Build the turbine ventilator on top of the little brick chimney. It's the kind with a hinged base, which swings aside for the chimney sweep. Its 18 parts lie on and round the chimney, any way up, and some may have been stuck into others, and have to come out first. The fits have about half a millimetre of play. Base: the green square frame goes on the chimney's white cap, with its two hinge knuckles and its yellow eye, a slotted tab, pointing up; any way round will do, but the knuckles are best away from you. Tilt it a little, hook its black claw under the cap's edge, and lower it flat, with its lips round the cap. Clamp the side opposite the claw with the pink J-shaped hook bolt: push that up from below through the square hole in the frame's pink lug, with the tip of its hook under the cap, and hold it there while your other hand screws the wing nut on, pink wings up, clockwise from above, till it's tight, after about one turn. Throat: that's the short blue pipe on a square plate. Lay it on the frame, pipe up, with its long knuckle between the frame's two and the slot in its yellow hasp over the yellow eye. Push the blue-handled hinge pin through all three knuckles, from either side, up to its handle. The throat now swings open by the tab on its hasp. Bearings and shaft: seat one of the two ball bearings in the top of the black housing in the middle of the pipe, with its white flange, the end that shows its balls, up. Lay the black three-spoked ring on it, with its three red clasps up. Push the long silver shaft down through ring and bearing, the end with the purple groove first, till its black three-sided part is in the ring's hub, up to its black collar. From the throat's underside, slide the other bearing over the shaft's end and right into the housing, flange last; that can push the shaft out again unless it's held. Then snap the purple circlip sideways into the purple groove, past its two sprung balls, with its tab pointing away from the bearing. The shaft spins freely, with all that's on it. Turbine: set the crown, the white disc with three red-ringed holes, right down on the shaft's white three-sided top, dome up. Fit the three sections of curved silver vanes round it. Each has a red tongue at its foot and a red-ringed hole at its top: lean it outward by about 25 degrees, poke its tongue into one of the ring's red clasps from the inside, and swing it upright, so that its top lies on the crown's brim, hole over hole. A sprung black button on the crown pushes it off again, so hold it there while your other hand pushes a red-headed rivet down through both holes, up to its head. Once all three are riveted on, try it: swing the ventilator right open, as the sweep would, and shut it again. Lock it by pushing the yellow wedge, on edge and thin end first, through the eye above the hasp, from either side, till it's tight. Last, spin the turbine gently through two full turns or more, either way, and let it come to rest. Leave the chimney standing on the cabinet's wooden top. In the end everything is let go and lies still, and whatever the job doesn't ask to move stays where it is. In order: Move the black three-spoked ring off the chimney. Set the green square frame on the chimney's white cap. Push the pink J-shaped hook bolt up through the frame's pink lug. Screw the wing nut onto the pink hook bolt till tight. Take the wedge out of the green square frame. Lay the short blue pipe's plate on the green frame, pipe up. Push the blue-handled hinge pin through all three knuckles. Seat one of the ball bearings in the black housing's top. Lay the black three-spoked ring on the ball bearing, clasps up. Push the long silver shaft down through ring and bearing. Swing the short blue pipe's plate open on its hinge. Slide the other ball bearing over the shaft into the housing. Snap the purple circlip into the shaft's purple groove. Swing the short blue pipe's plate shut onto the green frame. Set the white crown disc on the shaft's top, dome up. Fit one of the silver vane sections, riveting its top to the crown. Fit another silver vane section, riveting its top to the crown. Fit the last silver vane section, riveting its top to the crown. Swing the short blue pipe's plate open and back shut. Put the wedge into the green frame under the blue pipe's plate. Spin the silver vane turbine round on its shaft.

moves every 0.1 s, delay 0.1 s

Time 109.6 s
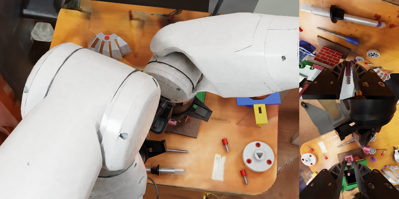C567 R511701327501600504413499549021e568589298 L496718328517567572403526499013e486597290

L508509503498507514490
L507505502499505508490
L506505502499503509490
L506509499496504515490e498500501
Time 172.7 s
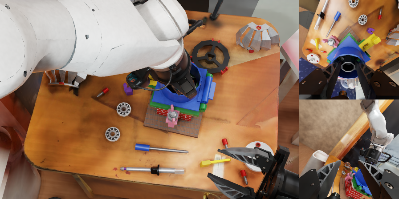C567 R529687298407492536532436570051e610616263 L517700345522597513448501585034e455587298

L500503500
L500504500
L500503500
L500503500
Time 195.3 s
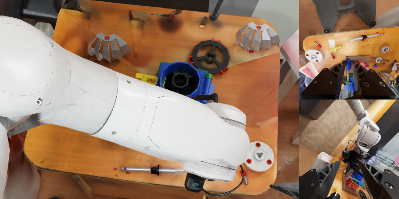C567 R547677280407492536532436570051e621605245 L523707313498596528403491524014e461597297

L501499504
L501500506501500501490
L501500506
L501500504501500501490
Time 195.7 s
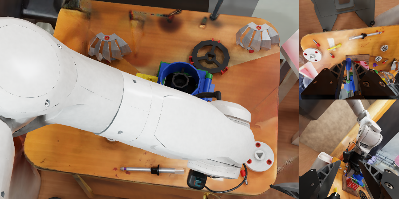C567 R547677280407492536532436570051e621605245 L524707315496596529403489524014e462597297

L501500504
L501500504501500502490
L501499505
L501499505501501501490
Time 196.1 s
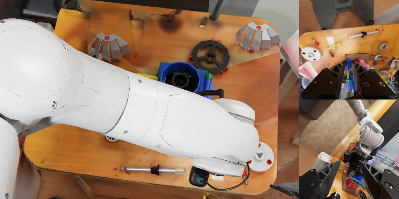C567 R547677280407492536532436570051e621605245 L524707316494595530404486523014e464598297

L501500504
L501500503
L500499502
hold
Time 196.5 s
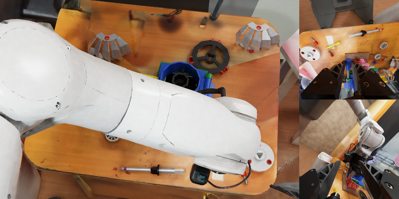C567 R547677280407492536532436570051e621605245 L524707317494595530404486524014e465598297

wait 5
L501500506502500500490
L502500509
L502500509
L502501508501500500490
L502501507
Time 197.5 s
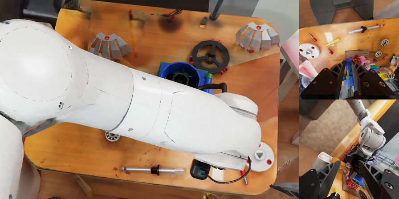C567 R547677280407492536532436570051e621605245 L525707321494594532404486524014e465597297

L502501506501501501490
L501501505502501501490
L501501505
L501501504
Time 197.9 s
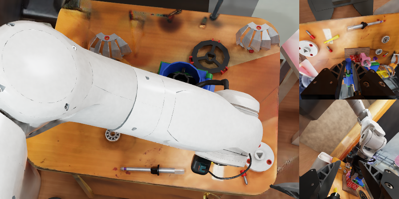C567 R547677280407492536532436570051e621605245 L526707323494594534404484525014e466598296

L501500504
L501500503
L501501504
L502501504
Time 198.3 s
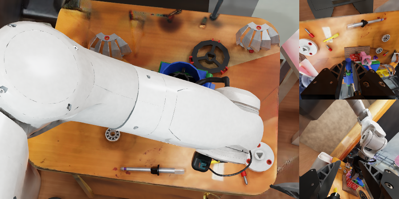C567 R547677280407492536532436570051e621605245 L526707325494594534404484525014e467598296

L501501502
L501501502
L501501502
L501501503
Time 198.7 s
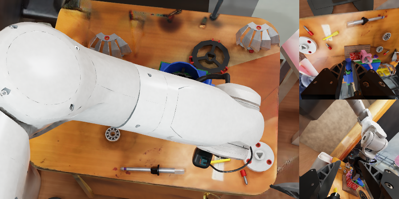C567 R547677280407492536532436570051e621605245 L527707326494594535404484525014e467598296

L501501502
L501501502
L501501502
L501501502
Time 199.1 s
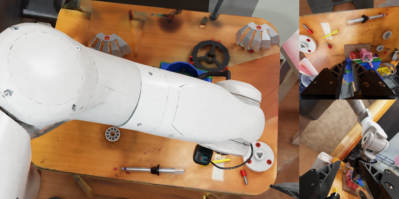C567 R547677280407492536532436570051e621605245 L527707327494594535404484525014e468598296

L501501502
hold
Le496505500
Le496504500
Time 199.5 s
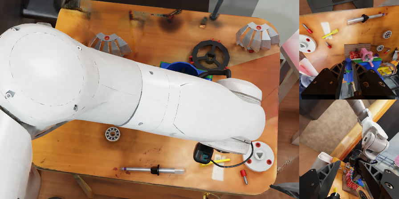C567 R547677280407492536532436570051e621605245 L527707328493594534405484525014e468599296

hold
hold
hold
L501501502
L501501503
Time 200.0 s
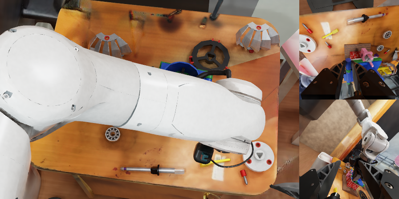C567 R547677280407492536532436570051e621605245 L527707328493594534405484525014e467599296

L500501503
L498501503
L498500503
L498499503
L499498502
L500498502
L501498502
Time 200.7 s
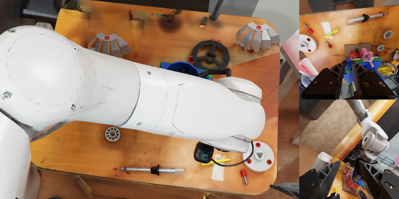C567 R547677280407492536532436570051e621605245 L527707328494594534405484525014e467599296

L502499502
L501500502
L501501502
L500502502
L499502502
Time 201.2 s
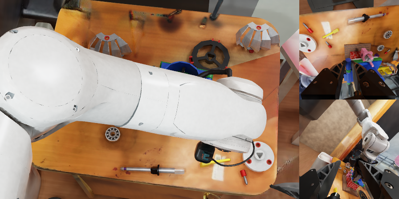C567 R547677280407492536532436570051e621605245 L527707328493594534404484525014e467600296

L499501502
L499499502
L499500503497500497490e491503501
L500501503494500495490e488503502
L500501503497499497490
L499501503
L499501503
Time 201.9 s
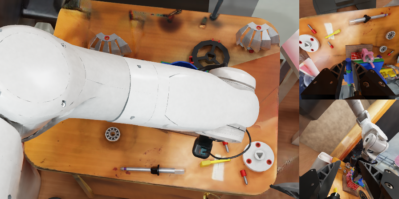C567 R547677280407492536532436570051e621605245 L528707328498596529404490526014e464600296

L498501503
L498501503
L498501502
L498501502
L498501503
L498501502
L498501502
L498501503
L498501502
L498501502
L499500502
L500500500
L500500502
L501500504
L500500503
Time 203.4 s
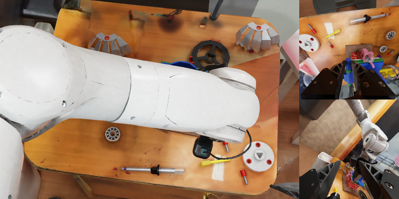C567 R547677280407492536532436570051e621605245 L528707328497596529404489526014e465600296

L500500503
L500500503
L500500502
L500500502
L500500502
L500500502
L500500502
L500500502
L500500502
L500500502
L500500502
L500500502
L500500502
L500500502
L500500502500500500519
L500500502500500500519
L499500501500500500514
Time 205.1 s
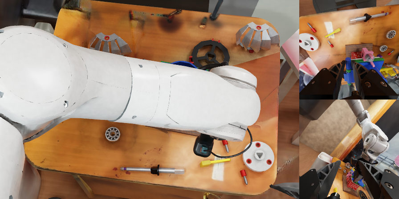C567 R547677280407492536532436570051e621605245 L528707330498595530404490526030e465600296

L499501498
L499501498
L499502498
L499502497
L499496495
L499490493
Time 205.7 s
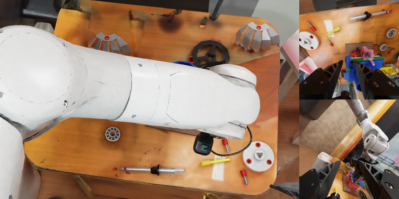C567 R547677280407492536532436570051e621605245 L528706330498595530404490526031e465600296

L499493495
L498493496
L495490496
L495487496
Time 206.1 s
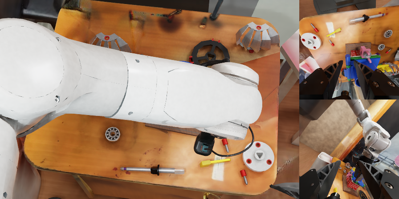C567 R547677280407492536532436570051e621605245 L528702329498595530404490526031e463597297

L495488495499500500500
L496487495
L497492496
L494494498499499499519
